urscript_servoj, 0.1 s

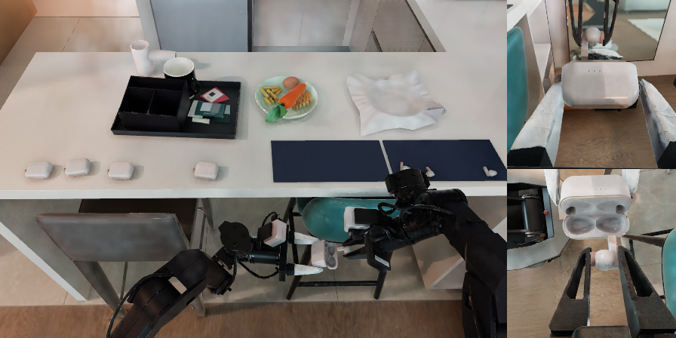R joints 7 118 -95 61 36 -76, 338 -194 55, 5 60 -80, 100 -8 0, 23. L joints -40 152 -77 -83 -52 -12, 339 -131 29, -6 -100 7, -100 6 2, 60. Camera 1 2 749, 62 1 -79, 4 -100 1
servoj([0.1164, 2.0590, -1.6571, 1.0581, 0.6362, -1.3233]) # right
rq_move(196) # right
servoj([-0.6921, 2.6535, -1.3360, -1.4495, -0.9155, -0.2008]) # left
rq_move(105) # left

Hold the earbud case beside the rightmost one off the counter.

servoj([0.1143, 2.0863, -1.7449, 1.1398, 0.6375, -1.3296]) # right
rq_move(255) # right
servoj([-0.6951, 2.6561, -1.3356, -1.4604, -0.9102, -0.2041]) # left
rq_move(206) # left
